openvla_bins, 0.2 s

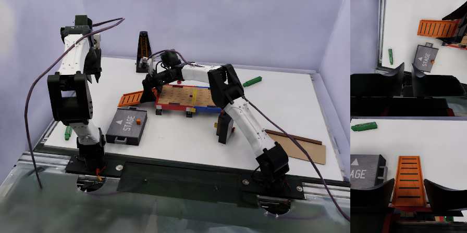R -137 -102 1399, -89 29 36, 11 -63 77, 90. L -301 -142 1177, -4 27 96, 100 -3 6, 20. Camera 863, 0 -77 -63

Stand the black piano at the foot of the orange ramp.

127 120 121 128 128 128 255 128 128 128 128 128 128 57
